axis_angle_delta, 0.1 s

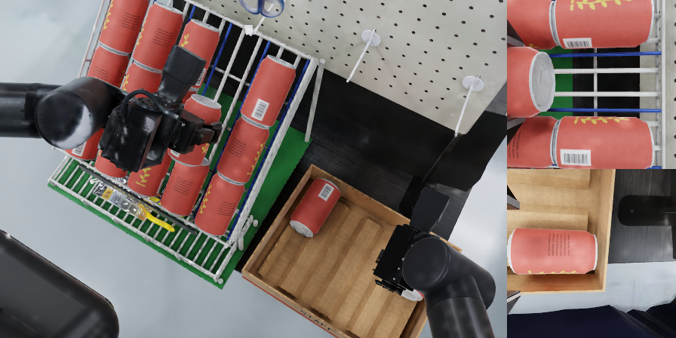R 490 -307 111, 26 -23 -94, -3 -97 23, 77. L 488 139 284, 63 1 -78, 2 -100 0, 64. Camera 140 -177 1111, 35 21 -91, 51 -86 0

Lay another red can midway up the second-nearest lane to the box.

right position: 0.2 -0.4 -1.1; rotation: -0.82 0.56 -0.14 0.8; gripper: 7.1
left position: 0.6 0.0 -0.8; rotation: 0.21 -0.95 -0.23 0.2; gripper: 2.3
